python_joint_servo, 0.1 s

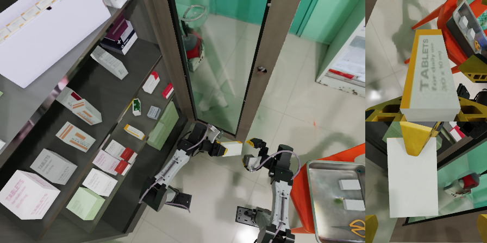R joints -4 68 52 -36 -58 -96, 284 -110 217, 39 82 -42, 74 0 67, 93. L joints -20 80 58 -28 49 -11, 283 -4 196, 15 -84 -51, -53 -51 68, 27. Camera -14 -2 1273, 34 20 -92, 23 -97 -13
right.servo_j([-0.078, 1.192, 0.903, -0.637, -1.004, -1.680])
right.gripper.move(0.093)
left.servo_j([-0.347, 1.399, 1.020, -0.493, 0.847, -0.187])
left.gripper.move(0.027)

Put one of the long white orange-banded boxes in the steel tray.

right.servo_j([-0.064, 1.190, 0.896, -0.640, -1.024, -1.681])
right.gripper.move(0.094)
left.servo_j([-0.350, 1.403, 1.057, -0.499, 0.851, -0.160])
left.gripper.move(0.000)
